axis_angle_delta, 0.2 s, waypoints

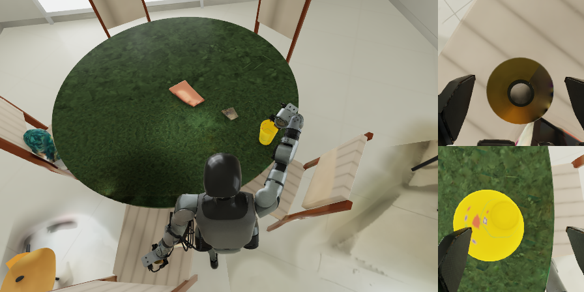R 398 -256 178, 37 -14 -92, -64 -76 -14, 81. L -164 357 -219, -24 40 -88, 86 51 0, 81. Camera -175 7 1029, 48 3 -88, 1 -100 -2

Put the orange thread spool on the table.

right position: 0.0 0.0 0.0; gripper: 8.2
left position: 0.1 0.0 0.0; rotation: -0.35 0.12 -0.93 0.1; gripper: 4.1
